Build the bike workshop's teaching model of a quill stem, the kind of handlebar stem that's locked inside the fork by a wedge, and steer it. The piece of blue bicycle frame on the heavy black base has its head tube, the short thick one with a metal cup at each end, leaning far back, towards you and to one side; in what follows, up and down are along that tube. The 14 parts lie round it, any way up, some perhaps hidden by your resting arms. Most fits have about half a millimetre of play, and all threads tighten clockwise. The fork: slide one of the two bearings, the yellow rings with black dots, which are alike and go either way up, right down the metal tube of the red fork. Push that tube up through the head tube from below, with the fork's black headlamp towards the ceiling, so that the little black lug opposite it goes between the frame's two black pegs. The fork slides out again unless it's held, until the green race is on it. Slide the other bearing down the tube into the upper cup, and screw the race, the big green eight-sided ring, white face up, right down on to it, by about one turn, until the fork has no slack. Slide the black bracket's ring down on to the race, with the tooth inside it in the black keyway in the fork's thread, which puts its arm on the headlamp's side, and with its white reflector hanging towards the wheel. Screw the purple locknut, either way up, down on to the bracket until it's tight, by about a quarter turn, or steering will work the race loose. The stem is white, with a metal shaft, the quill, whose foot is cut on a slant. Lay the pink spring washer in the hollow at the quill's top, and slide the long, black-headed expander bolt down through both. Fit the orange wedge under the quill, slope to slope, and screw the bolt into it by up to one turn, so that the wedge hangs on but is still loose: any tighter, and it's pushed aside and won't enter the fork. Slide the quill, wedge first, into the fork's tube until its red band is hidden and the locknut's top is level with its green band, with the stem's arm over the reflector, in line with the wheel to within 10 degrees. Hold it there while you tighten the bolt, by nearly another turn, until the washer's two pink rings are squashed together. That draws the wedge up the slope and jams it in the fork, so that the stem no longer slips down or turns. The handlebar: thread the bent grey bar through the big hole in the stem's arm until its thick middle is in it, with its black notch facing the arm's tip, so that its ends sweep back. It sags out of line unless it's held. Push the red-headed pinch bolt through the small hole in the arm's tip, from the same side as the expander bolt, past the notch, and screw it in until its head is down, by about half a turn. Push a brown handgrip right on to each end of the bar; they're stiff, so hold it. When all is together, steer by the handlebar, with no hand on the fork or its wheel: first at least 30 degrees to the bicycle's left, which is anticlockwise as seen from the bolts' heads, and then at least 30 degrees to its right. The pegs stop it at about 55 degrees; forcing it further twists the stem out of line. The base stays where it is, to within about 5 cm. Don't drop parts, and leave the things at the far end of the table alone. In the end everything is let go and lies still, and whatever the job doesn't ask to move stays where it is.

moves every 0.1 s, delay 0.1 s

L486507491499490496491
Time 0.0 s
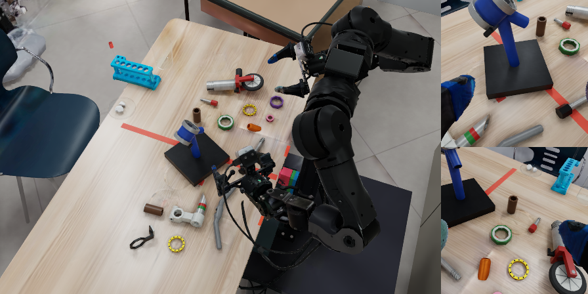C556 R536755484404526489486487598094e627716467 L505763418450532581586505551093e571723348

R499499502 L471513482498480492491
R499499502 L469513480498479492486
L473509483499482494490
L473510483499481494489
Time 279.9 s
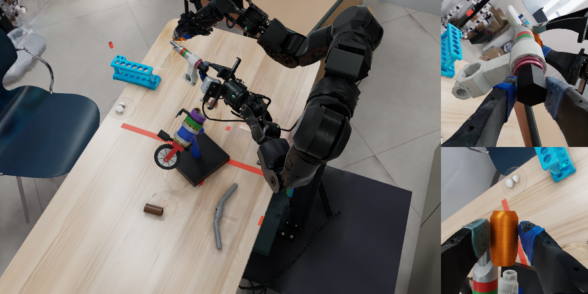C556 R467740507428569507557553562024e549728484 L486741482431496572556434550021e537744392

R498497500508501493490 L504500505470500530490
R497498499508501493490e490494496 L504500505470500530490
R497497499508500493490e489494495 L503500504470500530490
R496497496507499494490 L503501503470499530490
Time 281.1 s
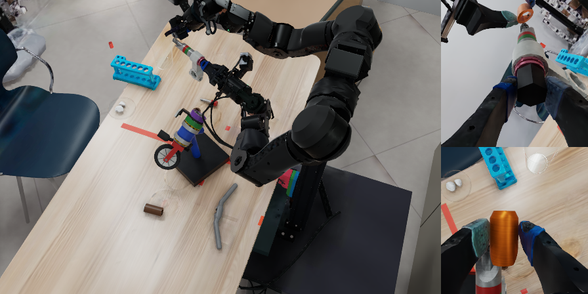C556 R468739509455582537571508570024e540720483 L486741483429498571531589534021e517735393

R497498498508500493490 L500497501472497531490e500499504
R496498497509499493490 L500496501472497531490e503502503
R497500496508499492490 L500497499473495530490
R497500496507500492490 L501497500473496531490
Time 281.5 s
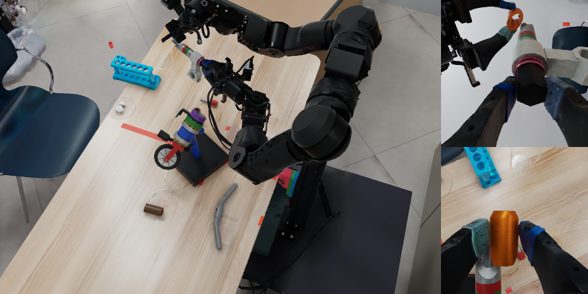C556 R468739509465582546572491569024e536716481 L486742483429497570488599491021e516734394

R497499497508500492490 L500495500473497532490
R497499497508499492490 L499494500473496532490e501501502
R497499496505499496490 L500495498486497519490
R497500497 L501496497499498505490
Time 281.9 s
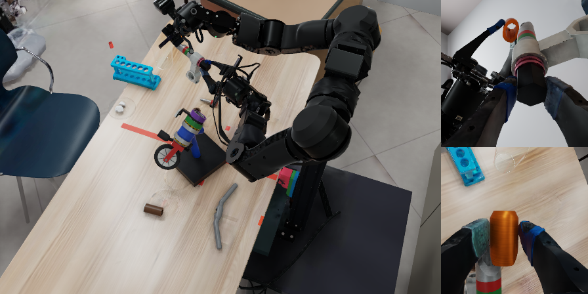C556 R468739509475580555571477567024e533713479 L486742484429496570451575455021e515732395

R498500498 L503496495502499502490
R497499498e498502493 L504495493502498502490e508507494
R497499498e498502493 L504495492502498503490e509508494
R496501495 L503497493503498502490
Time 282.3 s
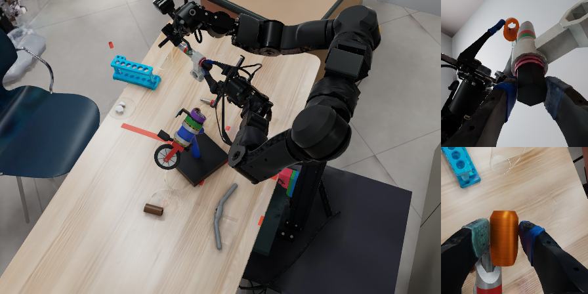C556 R468738509475579556571476566024e533712478 L487741483429495570450573454021e516734394

R498501498 L502499495
L500496496
L500496497
L500496497
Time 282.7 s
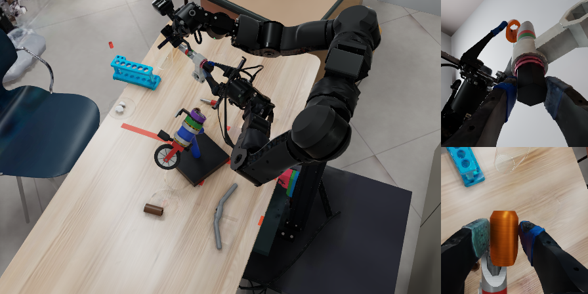C556 R467738508474579555570476567024e533713477 L488742482429495570450574454021e517735393

L500496497
L501498498
L501498499
hold
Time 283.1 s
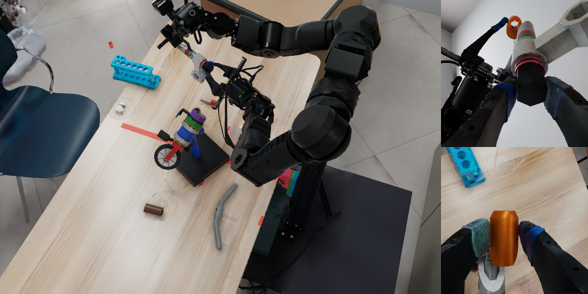C556 R467738509474579555570476567024e532713477 L488741482428494569450573455021e517735393

hold
R498500503
R496499506
R493499509
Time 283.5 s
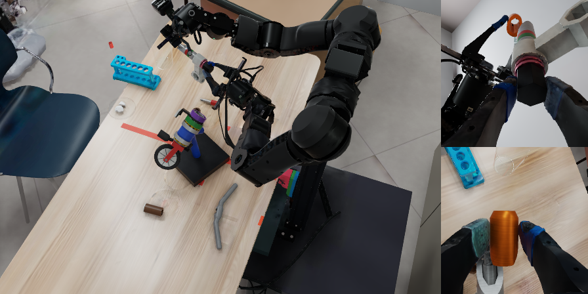C556 R467739510475579556570475567024e532711476 L488741482428493569449573455021e517735393

R490497510
R490496510 L499501500512502486490
R490496511 L499502500524503473490
R493497506494500505490 L499502499528502469490
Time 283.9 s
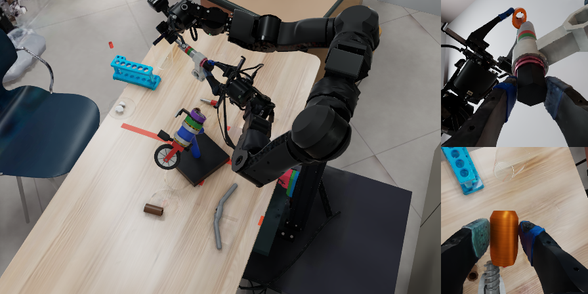C556 R463739513475579555570475567024e530707476 L488740482429493570458584466021e519736393

R497499501488499510490 L499504499528502469490
R498498502487499514490 L501503501529503469490e523513498
R500499503487500514490 L502502502529504469490e524512499
R499498501487499514490 L502502501530503468490
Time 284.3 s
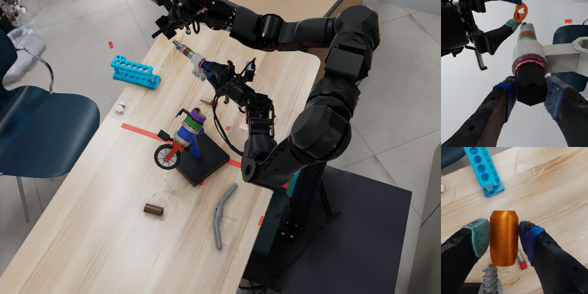C556 R461739513460583540570500571024e532710479 L487741481428496569506599512021e526740391

R499497502488499514490 L502502502530503469490
R500497503488500514490 L503500503530504469490
R500497503488500514490 L503500502530504470490
R499497503488499514490 L502498502530503470490
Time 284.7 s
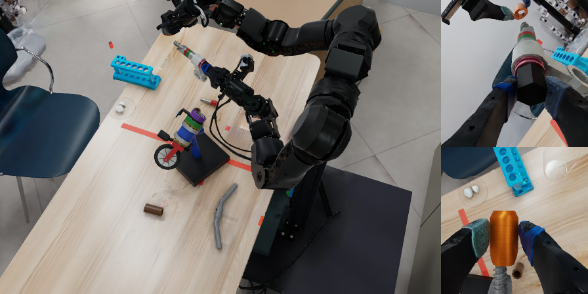C556 R460739512444580523566527570024e536716481 L487742481429499571548572549021e533743391

R499498504488499514490 L502498502530503470490
R500497504487500514490 L503497502531503470490
R501498504487500513490 L502497502531503471490
R500497504488500513490 L502497502531503471490e512502503
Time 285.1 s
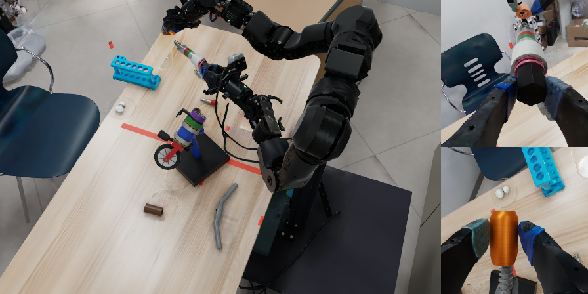C556 R459739512429570507557552564024e540721482 L487742482431500572571518568021e539745392

R500497504488500513490 L502498501530503470490e509501502
R500498503488499514490e510508505 L502498502529503471490
R500498504488500514490e510507506 L502495502531503471490
R502500505488500512490 L503496502532503470490
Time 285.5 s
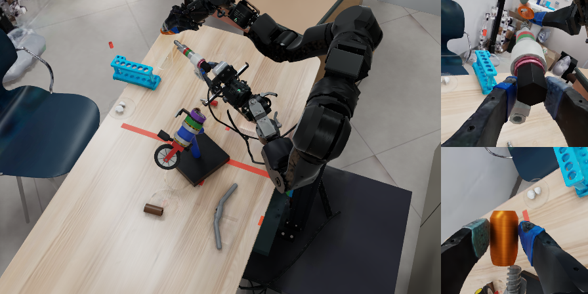C556 R459738512418557495545571555024e542723482 L487742482433499574570465563021e544745394

R501500503487499512490 L501498500531502470490e508500503
R501501504492500507490 L501497500531502470490e504500502
R501501504 L501496501530502472490
R501498501 L499497500531501471490
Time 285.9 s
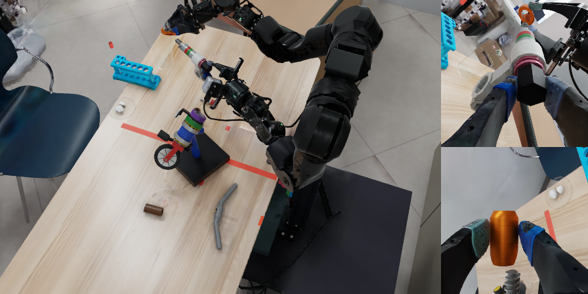C556 R459739512412545487535582545024e544725483 L488742482435497576544417534021e548745396

R503497500 L500497500531502469490
R504498499 L500498499518501482490
R503497498 L500496499506499496490
R501497498 L500496500503499500490
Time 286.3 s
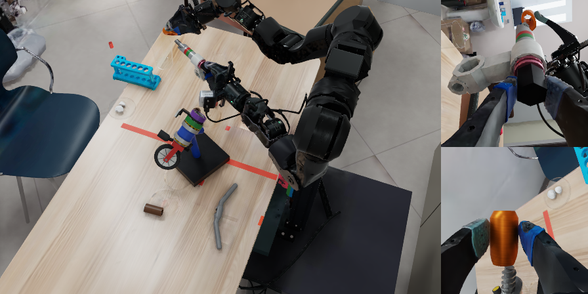C556 R460739512411545488535582545024e545726482 L488742482434495575515401507021e550745397

R500497498 L500496500503499500490e495500498
R500497499 L500496500503499500490e495500498
R500498499 L500497501
R500498500 L500498500
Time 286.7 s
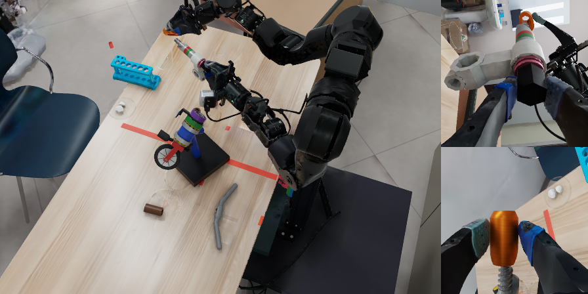C556 R460739512411545488535582545024e545727482 L488741482434494575515401505021e549745397

R500498500
R500498500
R500498500
hold
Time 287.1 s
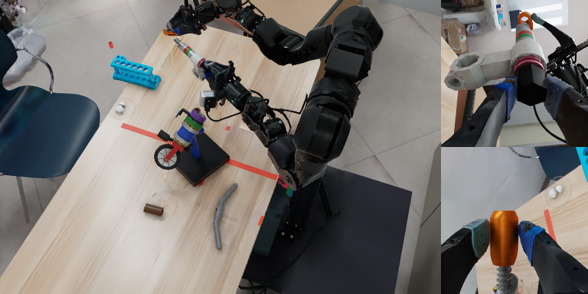C556 R460738512411544487535582545024e545727482 L488741482434493574514401504021e549745397

hold
hold
R501500499
R502500498
R503501497
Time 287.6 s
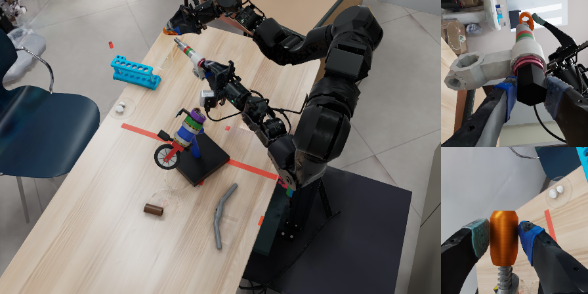C556 R460738512411544488535582545024e546727482 L488741482434493574515401504021e549745397

R503502496
R503502496
R503502495
R502502495
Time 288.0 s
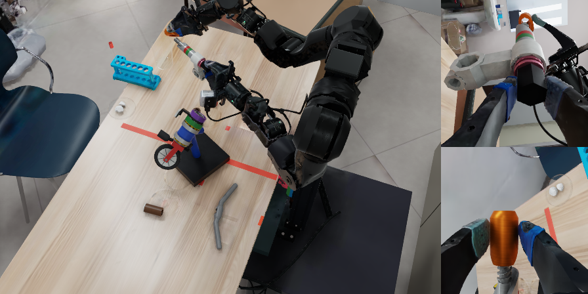C556 R462738510411544488535582545024e546728481 L488741482434493574515401504021e549745397

R501502496
R500502497
R500502498
R500502498e504502503
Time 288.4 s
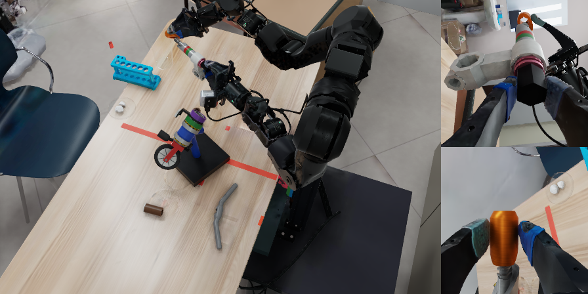C556 R462739509411544487534583545024e547729480 L488741482434493574515401504021e549745397

Re504502504
R500502501
R500501502
hold
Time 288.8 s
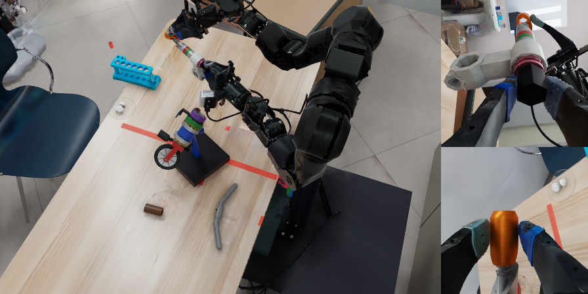C556 R462739508411544486534583544024e548729481 L487741482433493574514401504021e549745397

hold
hold
hold
hold
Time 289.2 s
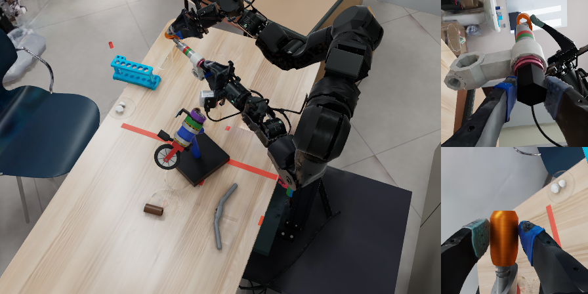C556 R462739508411544487534583544024e548730481 L487741482433493574514401504021e549745397

hold
R501500499
R501500498
R502501497
R502501496
R502501495
R503501494
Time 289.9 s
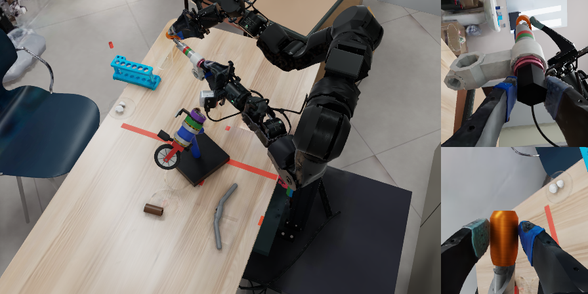C556 R463739508411544488535582545024e549730480 L487741482433493574514401504021e549745397

R503501493
R503501493
R504502492
R504502492e508505501
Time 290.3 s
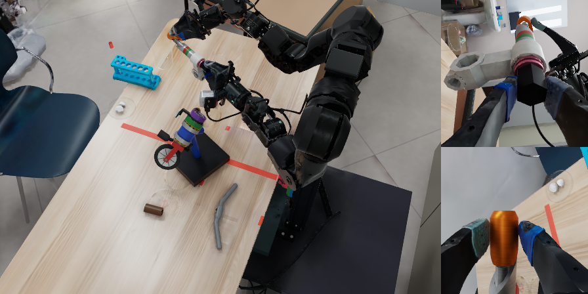C556 R464739507411544488535582545024e550732479 L487741482433493574514401504021e549745397

R503501494e508504502
R504501497
R503501497
R503501496
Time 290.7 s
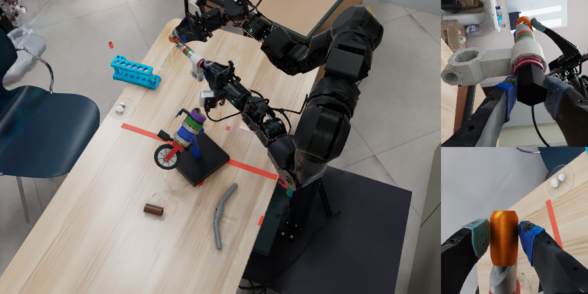C556 R465739505411544487534583545024e552733480 L487741482433493574514401504021e549745397

R503501495
R503501495
R503501495
R503501494
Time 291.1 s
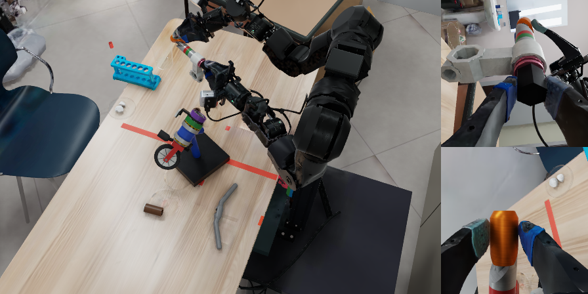C556 R466739505411544489535582545024e553734479 L488741482433493574514401504021e549745397

R502501494
R500500500500500500490
R500500500 L499501499
hold
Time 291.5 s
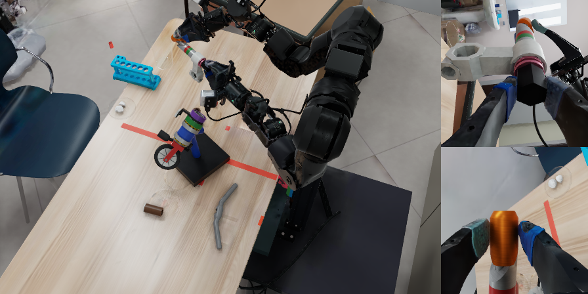C556 R467739505411544490535582545024e553734479 L488741483434493575515401504021e549745396

hold
R500500499505500494490 L498501500
R500500499510501489490 L497500501
R500498497513500487490 L497498501488499513490
R500498497513499487490 L496498500476498526490
R500498496512499487490 L496498498471497531490
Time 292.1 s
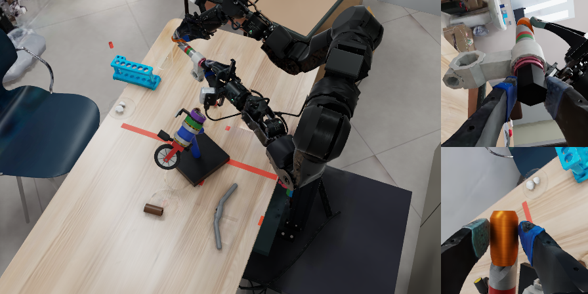C556 R467740506420560501550565557024e551732481 L488741483435495575532408522021e545745395

R500498496512499487490 L496498498471497531490e467496487
R500498496512499487490 L496497498471497531490e465494488
R499498496512500487490 L495498499470497533490
R499499497513500487490 L495499499470497531490
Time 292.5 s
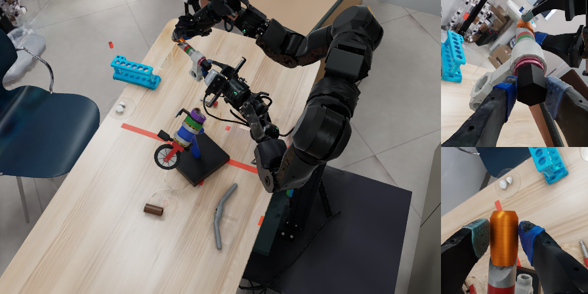C556 R467740506433573515561544566024e548727484 L487740483434497575565449555021e534743391

R500500497512500486490 L495499498470497531490
R500499496512499486490e484488495 L495498498470496531490
R499499497512500486490e484488492 L495498498470496531490e481491501
R498499496512500487490 L493498497470496532490e485491502
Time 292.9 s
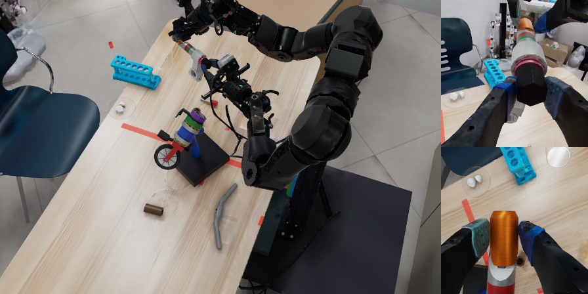C556 R468740507448580530569518570024e543722484 L487740483433499574574511566021e523739391

R499499496512500487490 L494499497471495531490
R499500497512500487490 L495499498471495531490
R499499497512500486490 L495497498471496531490
R500499498512501486490 L495497499471496531490e497497503
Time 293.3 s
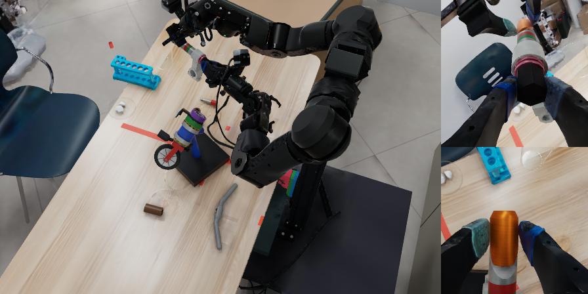C556 R467740506462582543570495571024e538718482 L487740483431500572557562555021e517735392

R500499498513501487490e484486482 L495497499471496531490e504503502
R500501497507501491490e490494485 L496498499473495529490
R499502497 L498499500472496530490
L500496503472498531490e500499505
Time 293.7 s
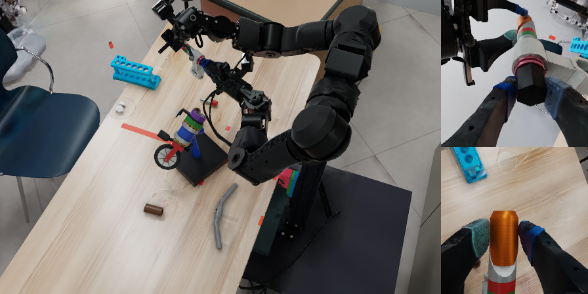C556 R468740506475580555569475568024e533713477 L486740483428499569512598514021e515733394

R500499498 L499495502472497531490e503502503
R500500497 L499498501473496530490
R500500498 L501498502472497531490
L499498502471497531490
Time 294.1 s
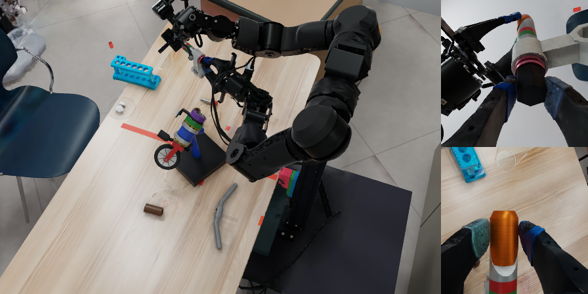C556 R468740506475580555569474568024e533713477 L486739484428495569466590471021e514732395

R499499498 L501499503471497530490e503502502
R499500498 L500500501484498517490
R500500498 L500501499497499503490
L502501497
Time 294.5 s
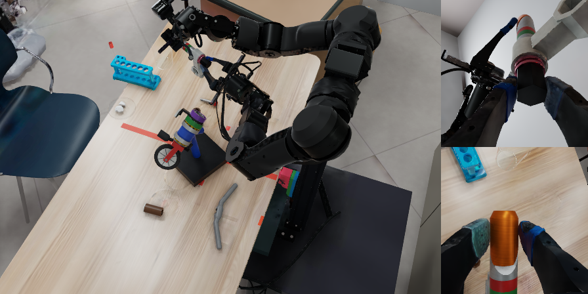C556 R467740506475580555569475568024e533713477 L486739484428493569446567450021e514732396

Re500503495 L504501495
Re500503494 L505500495
L505501496e506506494
R499498503 L504500498e506506496
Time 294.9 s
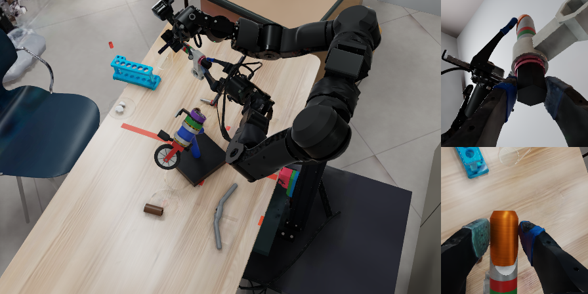C556 R468741505476581553569476569024e532713475 L487739482427494568446566448021e514732395

R499498504 L503499499
R499497504 L503498500
R499497503 L503498500
R499498503 L503499500
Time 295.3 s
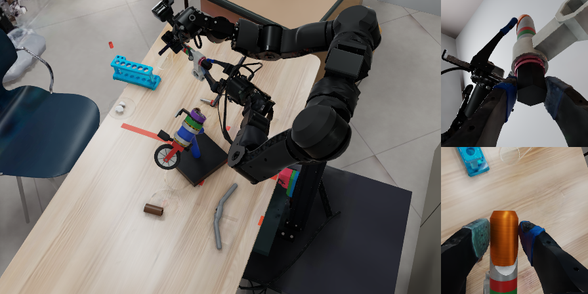C556 R468741504476581553569476569024e532714475 L487739482427495568447567448021e515733394

R499498503 L502499500
R499498503 L502498500
R499498503 L502498500
R499498503 L502499500
R499498503 L502498500
R499498503 L502498500
R499498503 L503498500
R499498503501500501529 L503498500
R499498503501500501529 L502498500
R500500501500500500523 L502499500
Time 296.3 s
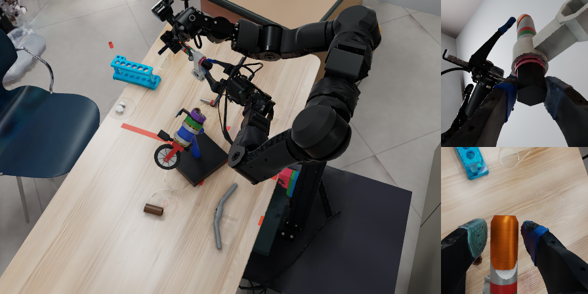C556 R467740505475580555569475568038e532714475 L488739482428495569446567449021e516733394

R502503498498500499505
R502502499 L498499499
R502502499
R501502499
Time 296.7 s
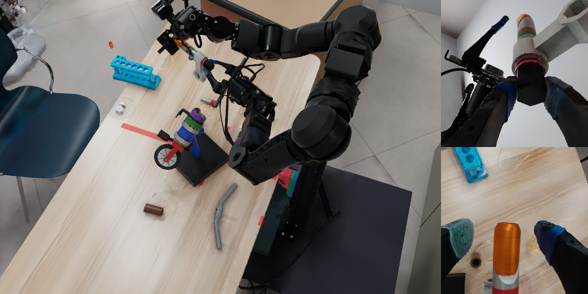C556 R467739506474580555569475568051e533714475 L488740482428494569446567449021e516734394

hold
hold
R498498497500499501500 L496498501
R495496495500498503500 L492497501501498500490
R489492489500496507500 L483494501502496499490
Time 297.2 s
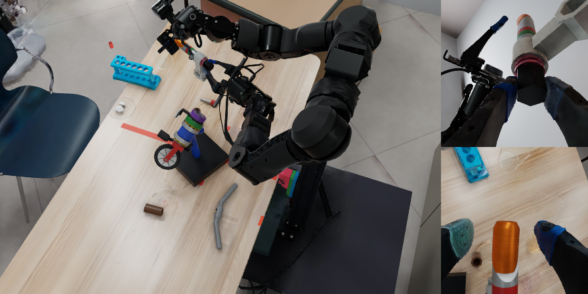C556 R467738505473579554569477569051e533714475 L487739482427494568447567449021e516733395

R485490485500494510500 L478491503502494498490
R482490482499492511500 L475488504502493498490
R483490483499492511500 L475489505503494498490
R490494490500495507500 L484494503502496499490
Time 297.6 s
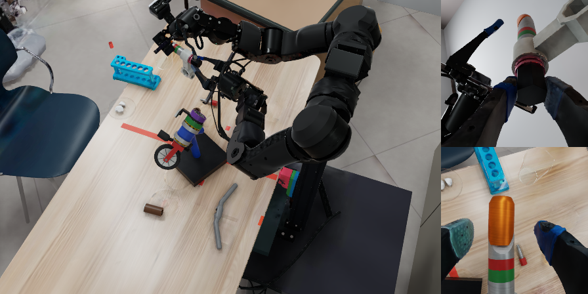C556 R461735500459575551565486574051e533716474 L478737483422494562452570447021e515732397

R491496492500495506500 L486495503501497499490
R489496492499495507500 L486495504501497498490
R489496492499496506500 L485492503502496499490
R492497493499497505500 L490494503502497499490
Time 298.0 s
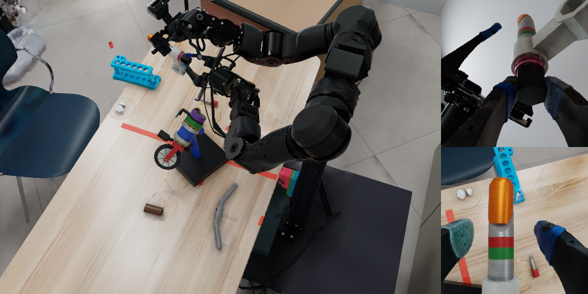C556 R457733497449572547561492579051e534717473 L472735483418494557456571445021e514731400

R493498494499497504500 L492496503
R494499496499497503500 L493496503501499499490
R494499496500497503500 L493496502501498499490
R495500496500498503500 L494496503
